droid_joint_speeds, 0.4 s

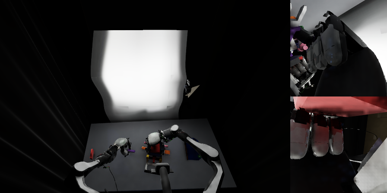R joints -21 -83 94 -98 61 33, 389 -20 147, -67 12 -73, -20 -98 3, 71, tips 26 124 77, 31 27 84, 25 75 10, 40 75 -2, 55 74 -17. L joints 53 -55 68 -7 -30 30, 433 177 82, -20 -88 -43, 98 -19 -6, 14, tips 35 -93 67, 34 -52 69, 16 -73 11, 31 -72 -3, 44 -72 -18. Camera -56 55 1193, 70 -2 -71, -4 -100 -2

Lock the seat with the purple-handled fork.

[-0.02, -0.01, 0.02, 0.02, 0.01, -0.01, 0.72, 0.000, 0.000, 0.000, 0.000, 0.000, 0.000, 0.000, 0.000, 0.000, 0.000, 0.000, 0.000, 0.000, 0.000, 0.000, 0.00, 0.00, 0.00, 0.00, 0.00, 0.00, 1.00, 0.000, 0.000, 0.000, 0.000, 0.000, 0.000, 0.000, 0.000, 0.000, 0.000, 0.000, 0.000, 0.000, 0.000, 0.000]
